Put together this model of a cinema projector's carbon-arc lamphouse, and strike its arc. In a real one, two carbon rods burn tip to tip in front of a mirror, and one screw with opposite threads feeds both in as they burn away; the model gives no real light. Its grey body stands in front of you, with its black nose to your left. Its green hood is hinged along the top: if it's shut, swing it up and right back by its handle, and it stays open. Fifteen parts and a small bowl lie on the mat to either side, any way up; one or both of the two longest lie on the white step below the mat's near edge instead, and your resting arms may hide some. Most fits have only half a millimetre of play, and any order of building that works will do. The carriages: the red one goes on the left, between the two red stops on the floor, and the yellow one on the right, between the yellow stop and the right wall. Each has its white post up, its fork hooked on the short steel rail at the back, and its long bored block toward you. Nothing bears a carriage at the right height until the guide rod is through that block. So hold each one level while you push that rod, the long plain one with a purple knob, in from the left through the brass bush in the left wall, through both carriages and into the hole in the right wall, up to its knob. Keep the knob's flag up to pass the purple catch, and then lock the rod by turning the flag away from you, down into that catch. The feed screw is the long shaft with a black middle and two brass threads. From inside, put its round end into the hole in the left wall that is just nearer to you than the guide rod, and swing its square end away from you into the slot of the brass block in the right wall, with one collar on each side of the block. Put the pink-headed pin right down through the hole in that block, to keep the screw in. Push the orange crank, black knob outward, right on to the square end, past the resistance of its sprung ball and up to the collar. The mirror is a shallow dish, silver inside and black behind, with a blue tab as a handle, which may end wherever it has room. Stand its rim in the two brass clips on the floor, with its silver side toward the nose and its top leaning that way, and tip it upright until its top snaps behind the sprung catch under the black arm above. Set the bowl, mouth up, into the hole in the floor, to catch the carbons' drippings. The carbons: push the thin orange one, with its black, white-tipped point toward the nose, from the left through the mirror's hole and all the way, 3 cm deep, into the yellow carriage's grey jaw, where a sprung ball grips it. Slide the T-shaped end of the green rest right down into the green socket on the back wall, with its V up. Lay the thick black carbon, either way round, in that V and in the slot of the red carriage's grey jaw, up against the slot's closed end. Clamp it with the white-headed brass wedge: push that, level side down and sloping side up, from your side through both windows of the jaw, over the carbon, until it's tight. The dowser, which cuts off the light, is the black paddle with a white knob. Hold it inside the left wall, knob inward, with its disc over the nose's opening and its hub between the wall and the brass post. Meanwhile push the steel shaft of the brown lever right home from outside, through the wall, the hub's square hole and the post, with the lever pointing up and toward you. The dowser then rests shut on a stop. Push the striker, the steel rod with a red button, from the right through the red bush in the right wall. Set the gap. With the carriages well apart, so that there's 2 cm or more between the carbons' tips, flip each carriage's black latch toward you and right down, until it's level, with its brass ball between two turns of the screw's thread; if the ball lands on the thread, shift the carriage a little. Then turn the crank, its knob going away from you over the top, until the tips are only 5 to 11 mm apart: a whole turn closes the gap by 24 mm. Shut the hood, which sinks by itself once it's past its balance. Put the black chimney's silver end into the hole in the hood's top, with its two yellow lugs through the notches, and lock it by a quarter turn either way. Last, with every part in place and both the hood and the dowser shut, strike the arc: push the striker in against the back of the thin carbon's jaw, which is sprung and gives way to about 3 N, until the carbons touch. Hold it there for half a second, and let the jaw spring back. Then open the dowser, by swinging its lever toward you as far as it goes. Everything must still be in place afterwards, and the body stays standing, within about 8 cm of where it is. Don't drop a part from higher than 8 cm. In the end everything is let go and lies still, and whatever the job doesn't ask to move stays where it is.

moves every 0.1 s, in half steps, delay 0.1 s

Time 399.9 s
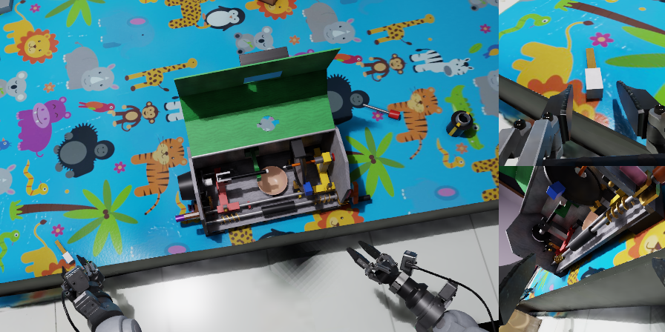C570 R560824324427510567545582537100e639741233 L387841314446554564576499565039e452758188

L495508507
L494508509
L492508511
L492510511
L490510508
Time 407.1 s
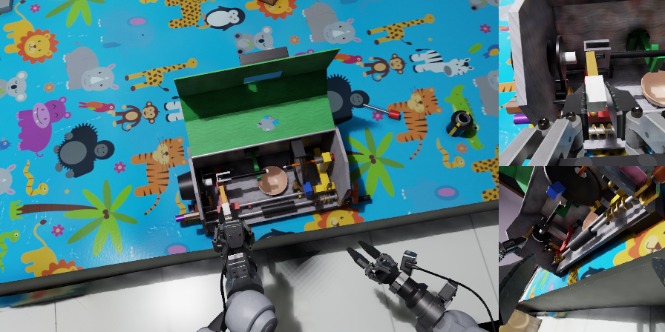C570 R560824324427510567545582537100e639741233 L486808340483550585598498521016e443759207

L509512506
L507512505502502502490
L507512505
L506514503
L505506505
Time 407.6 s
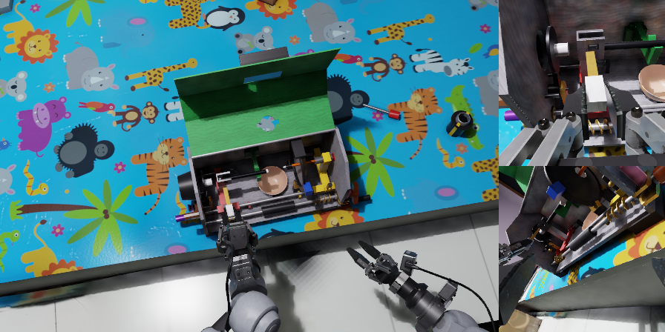C570 R560824324427510567545582537100e639741233 L488811341483549585598499520016e444760208

L503500505
L501498504
hold
hold
L502498502
L502498502
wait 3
L499498506
L498500512500502500490
L498500514
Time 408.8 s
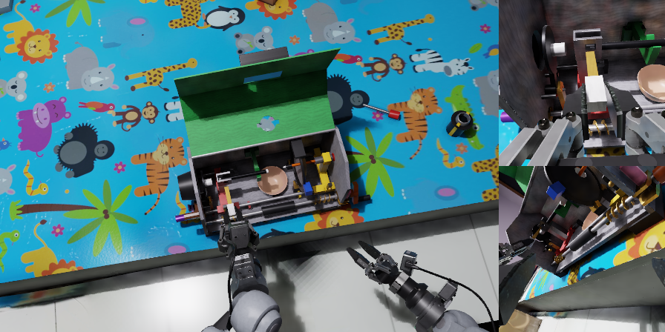C570 R560824324427510567545582537100e639741233 L489812342484549586598499519016e445760209

L494502513
L493502515
L493502515
L493500515
L494500513
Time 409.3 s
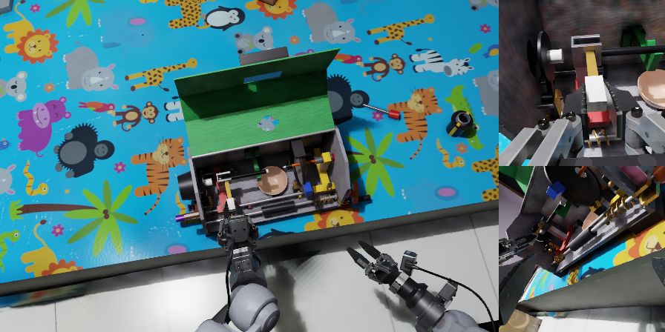C570 R560824324427510567545582537100e639741233 L488812345484549586598499519016e445760211

L496500513
L496502513
L496502513
L498502514
L497502516
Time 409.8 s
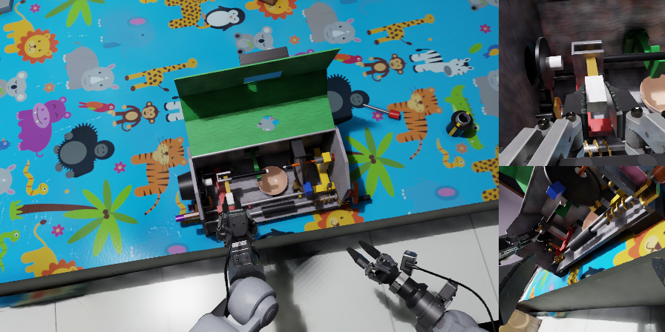C570 R560824324427510567545582537100e639741233 L487812349484549586598499519016e445761214

L497502516
L498500514
L498500514
L498502514
L497502516
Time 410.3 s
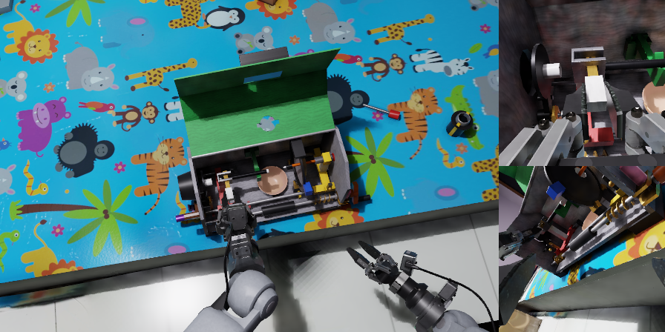C570 R560824324427510567545582537100e639741233 L487812352484549586598499519016e446761216

L496502513
L496500513e491496517
L496500509e491496515
L500500500
L500500500
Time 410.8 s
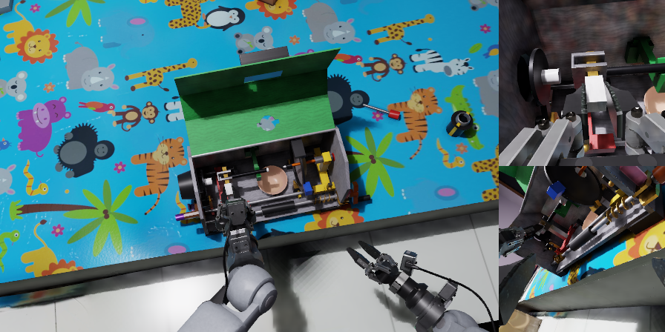C570 R560824324427510567545582537100e639741233 L486812354484549586598499519016e445761218

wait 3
L500500502
L499500504
L499498504
L499498504
L500496502
L500494500502502500490
L500492500
L500494502
L499494506
L499496508
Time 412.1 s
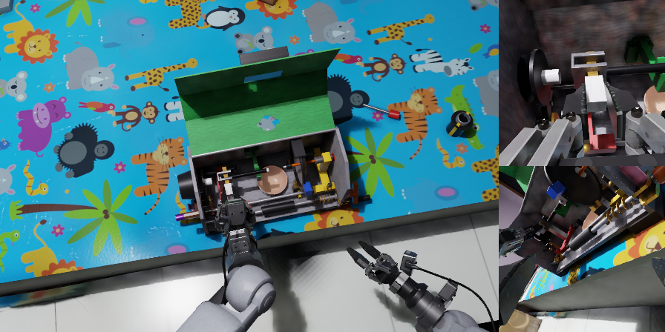C570 R560824324427510567545582537100e639741233 L486812354484549586598499518016e445760218

L498498510
L496498509
L497496504
L498494500
L498492500
L500500500
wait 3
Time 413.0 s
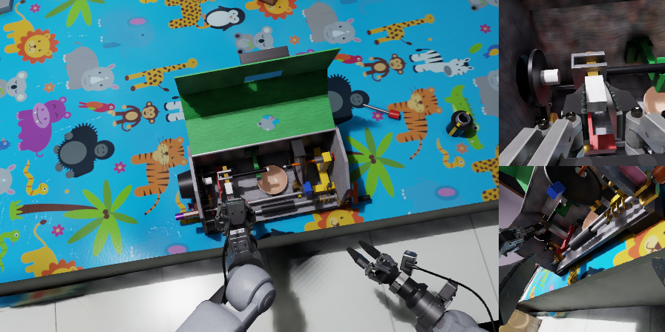C570 R560824324427510567545582537100e639741233 L487812355485548586598499518016e445760219

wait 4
L500498500500500500514
L500498500500500500509
L500498500500500500506
hold
hold
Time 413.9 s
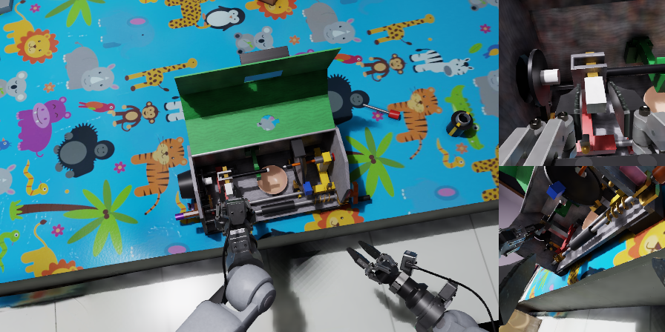C570 R560824324427510567545582537100e639741233 L487812355485549586598499518024e445760218

hold
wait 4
R505500507506492489460 L504488476
R510502514514484478460 L508474453
R518500525519480473460 L507490446492500499500
R516502527517480473464 L504510452487500496500
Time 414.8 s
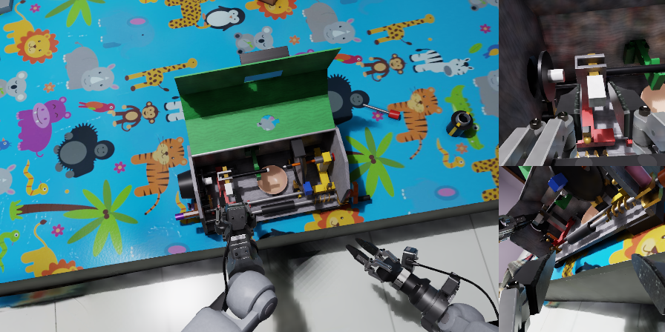C570 R561825325422514561550572548058e641739237 L487809348484550585598500518024e444760216

R516502525517480473476 L491534480483500495500
R514500525517480473488 L479556504480500497500
R514500525517480473500 L475548526488498498476
R512498522517480473500 L482534533496498499476
R512498524517480473500 L490520521500498500486
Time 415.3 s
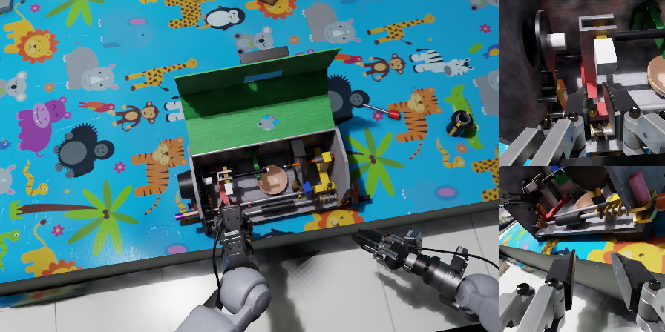C570 R565826330417526549555552565035e645734245 L485818348486560579598498518007e443760216

R510498522517480475500 L493510507
R512498524517480475500 L498504500
R512498524517480473500
R512498524517480473500
R510496524517478475500e507484517
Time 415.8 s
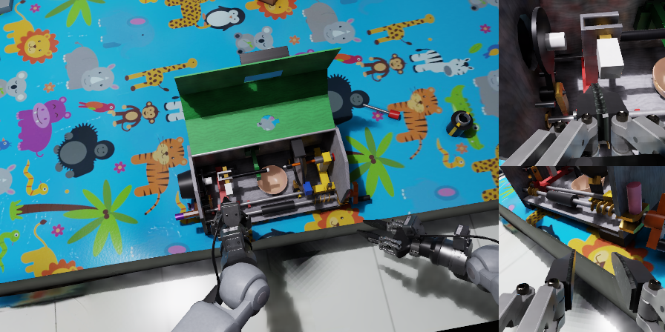C570 R568827336418542538551525583035e648727253 L485820350486560579598498519000e444760217

R510498522517478475500e505486515
R511496528519480475500
R512496526517480475500
R510498524517480475500
R510498524517480473500
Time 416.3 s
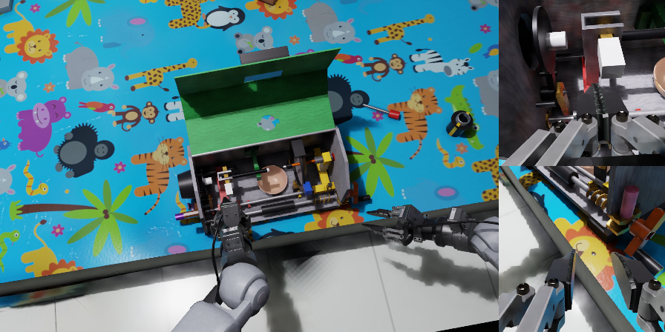C570 R572828341423557529536501593035e650723258 L484820350486560579598498519000e444760217

R510498522517480473500
R510494524517480475500
R510496522517480475500
R510498524517480475500
R508498522517480475500
